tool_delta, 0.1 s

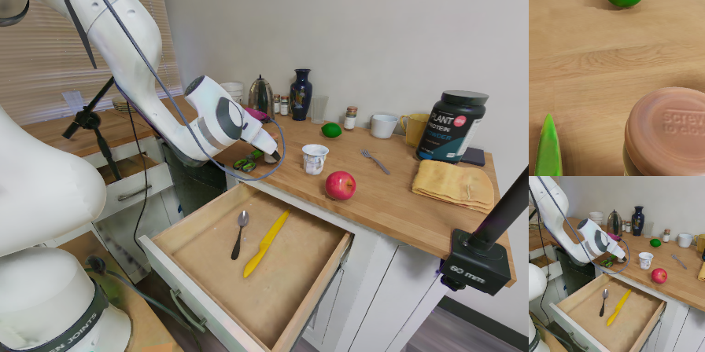R 12 330 679, 53 73 43, 62 1 -78, 80. Camera 376, -1 53 85, 100 1 0

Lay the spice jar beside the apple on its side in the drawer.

R515494502501503498500
